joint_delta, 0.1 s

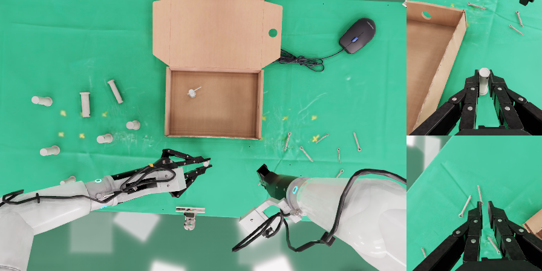R joints 94 -67 -89 76 -103 -72 8, 307 -143 80, -11 8 -99, 71 70 -2, 10. L joints -62 66 48 -28 61 61 33, 352 3 49, 17 -79 -59, -98 -21 0, 13. Camera 455 -1 871, -4 1 -100, 1 -100 -1

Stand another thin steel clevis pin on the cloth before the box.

R475460459509434514498499 L487520494550494518530487
